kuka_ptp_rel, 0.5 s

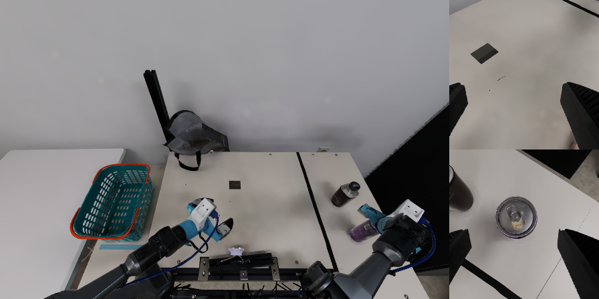R joints -58 57 -54 1 58 -1, 150 -501 340, 31 -45 -84, -82 -57 1, 89. L joints -47 52 -29 1 16 -1, 211 68 310, 58 -60 -55, -71 -70 1, 92. Camera -61 52 1014, 64 0 -77, 0 -100 0

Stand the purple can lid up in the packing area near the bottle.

END
